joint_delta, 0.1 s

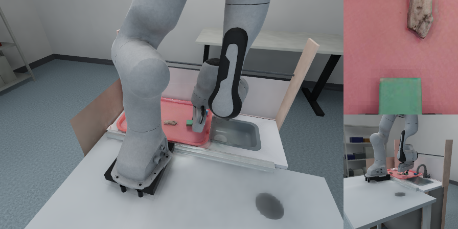R joints -47 27 -6 -151 -132 195 21, 207 -125 43, 3 20 -98, 97 23 8, 28. Camera -404 -233 541, 76 26 -60, 32 -95 0

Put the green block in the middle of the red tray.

R180470805423488388429495
